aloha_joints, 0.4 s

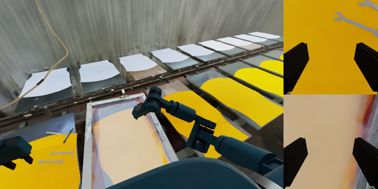R joints 144 -87 36 88 31 -99 -133, 554 -192 80, 38 12 -92, 21 -98 -4, 58. L joints -121 -86 108 -113 -19 140 -30, 452 414 106, 0 0 -100, 2 -100 0, 58. Torso joints 188. Base. Head -20 40. Camera 54 -19 698, 72 -26 -64, -34 -94 0
[-2.103, -1.507, 1.892, -1.975, -0.336, 2.441, -0.527, 0.80, 2.507, -1.524, 0.624, 1.541, 0.540, -1.722, -2.323, 0.81, 0.188, 0.000, 0.000, 0.000, -0.348, 0.696]

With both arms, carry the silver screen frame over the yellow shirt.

[-2.103, -1.507, 1.892, -1.975, -0.336, 2.441, -0.527, 0.81, 2.417, -1.469, 0.772, 1.629, 0.451, -1.927, -2.237, 0.79, 0.188, 0.000, 0.000, -0.001, -0.348, 0.695]
